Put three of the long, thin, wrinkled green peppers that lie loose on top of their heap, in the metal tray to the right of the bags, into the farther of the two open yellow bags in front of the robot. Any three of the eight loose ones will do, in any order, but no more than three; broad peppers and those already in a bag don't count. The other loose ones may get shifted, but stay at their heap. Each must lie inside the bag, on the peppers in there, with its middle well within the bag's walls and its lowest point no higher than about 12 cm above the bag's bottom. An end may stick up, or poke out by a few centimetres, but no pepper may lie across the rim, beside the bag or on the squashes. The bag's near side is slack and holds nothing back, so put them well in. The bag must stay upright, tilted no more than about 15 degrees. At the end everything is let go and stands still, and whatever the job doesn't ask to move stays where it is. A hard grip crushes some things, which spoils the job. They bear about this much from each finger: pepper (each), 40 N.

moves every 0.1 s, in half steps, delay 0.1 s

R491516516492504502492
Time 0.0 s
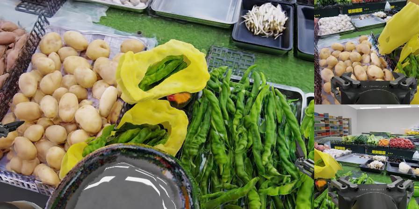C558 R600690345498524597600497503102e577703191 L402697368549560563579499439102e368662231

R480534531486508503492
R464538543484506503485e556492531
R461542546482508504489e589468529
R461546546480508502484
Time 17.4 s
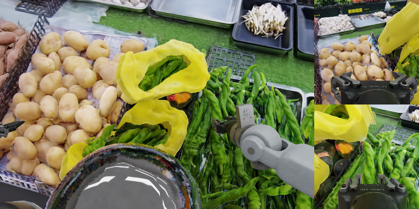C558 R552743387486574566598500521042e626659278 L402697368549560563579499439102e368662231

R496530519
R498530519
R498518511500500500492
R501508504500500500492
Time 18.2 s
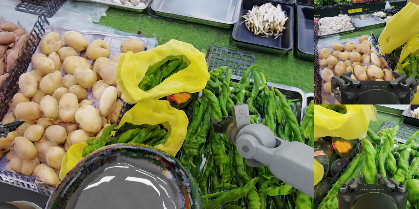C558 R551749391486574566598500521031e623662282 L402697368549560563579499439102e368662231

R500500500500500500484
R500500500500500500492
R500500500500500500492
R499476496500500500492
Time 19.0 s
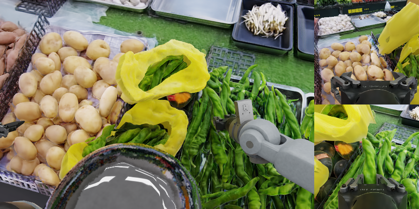C558 R551739388486576564598502519030e625657280 L402697368549560563579499439102e368662231

R505376497493508514490
R506370499491510516490
R508372500493510516490
R508374500493508514490
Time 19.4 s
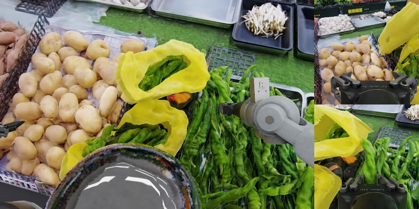C558 R552717386482579558598514512030e628649276 L402697368549560563579499439102e368662231

R510378498493508514490e504438491
R511394504494508512490e501442494
R515416505495508507490
R509456504
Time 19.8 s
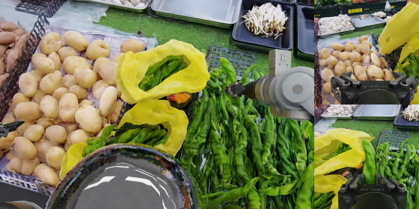C558 R553697384477581553597524506030e628639274 L402697368549560563579499439102e368662231

R503480505
R500496500
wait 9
R475500499497502503490
R451500501494506508490
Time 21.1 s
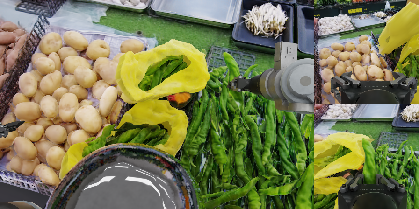C558 R553693385477581553597525504030e628637275 L402697368549560563579499439102e368662231

R433500503492506512490
R431502501490506512490
R431502501490506510490
R431502503490508510490
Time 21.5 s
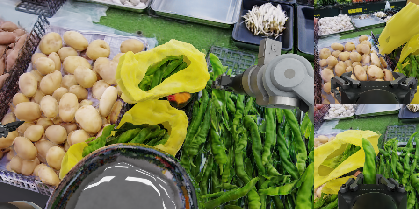C558 R540693384472582549594533497030e625636282 L402697368549560563579499439102e368662231

R433500503490508512490
R431500503490508512490
R432502507490508510490
R430506509490506510490e469536554
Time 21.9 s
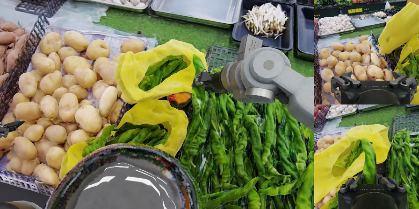C558 R526693384468583545591541489030e620636292 L402697368549560563579499439102e368662231

R435512519488508511490e463572562
R434518525487508513490
R443524537486508511490
R458528548485508507490e443558558
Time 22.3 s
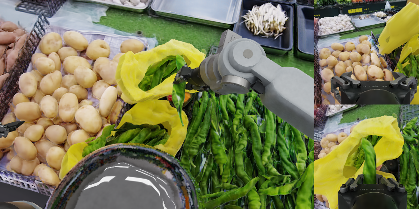C558 R514695388465585540587545481030e612645304 L402697368549560563579499439102e368662231

R471534556484508503490
R481536560486506501490
R490538564487506499490
R496538562487506499490e443536539
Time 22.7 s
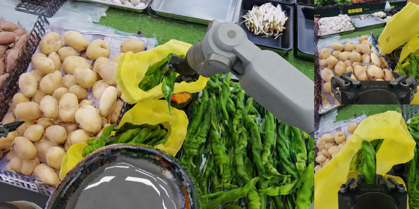C558 R508701399465587533586544474030e601653314 L402697368549560563579499439102e368662231

R497540562487506499490e441538538
R496540562488506501490
R499542560489508498490
R503546559493510495490
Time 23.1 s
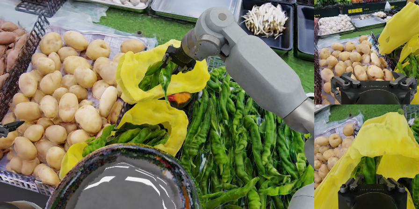C558 R507708411467590527585541468030e590657321 L402697368549560563579499439102e368662231

R504552552499514494490e453526521
R504556546503516493490e462536513
R502564534507520494490
R503562530510522492490
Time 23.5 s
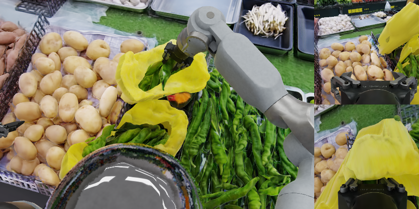C558 R509717421474591531583538459030e582661325 L402697368549560563579499439102e368662231

R500546510507512494490
R495538507507508494490
R503536514509512494490
R502540508507512494490
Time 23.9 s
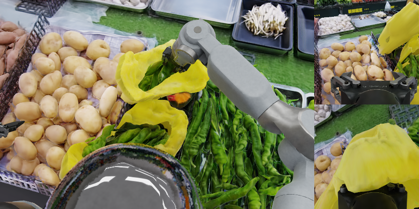C558 R510725426482590540580537453030e580665325 L402697368549560563579499439102e368662231

R497534505505508497490
R497520503
R498518502502504498490
R499516504503506497490
